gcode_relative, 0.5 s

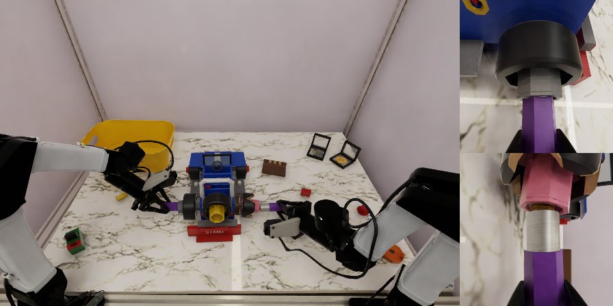R 271 -164 56, 77 55 -33, 37 4 93, 29. L 268 193 61, -10 -71 -70, -98 -3 17, 28. Camera -161 -1 647, 76 0 -65, 0 -100 1

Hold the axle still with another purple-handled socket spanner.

T1 G91 G1 X-0.2 Y0.6 Z-0.2 A0.0 B0.2 C-0.1 S0.0
T2 G91 G1 X-1.8 Y-0.4 Z-0.2 A-0.1 B0.3 C0.5 S0.0
